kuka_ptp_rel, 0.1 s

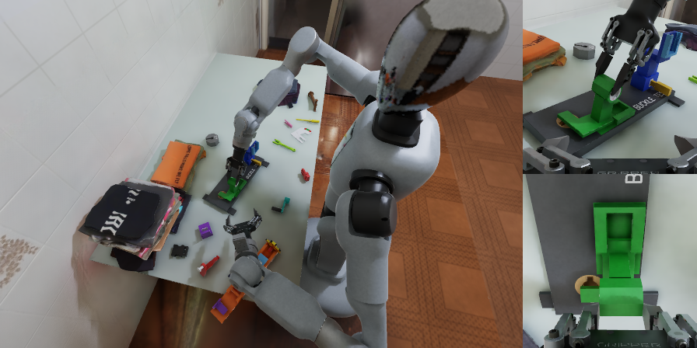R joints 31 66 -99 91 -102 22 19, 483 32 105, 7 49 -87, -99 15 1, 40. L joints 101 -40 -41 -113 -37 15 44, 372 169 146, 47 -78 -41, -81 -56 16, 102. Camera 134 540 1041, 21 -53 -82, -93 -38 0

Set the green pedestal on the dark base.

R: PTP_REL {A1 0.05, A2 -0.25, A3 -0.17, A4 0.09, A5 -0.15, A6 -0.20, A7 0.08}
R: GRIP(0.0)
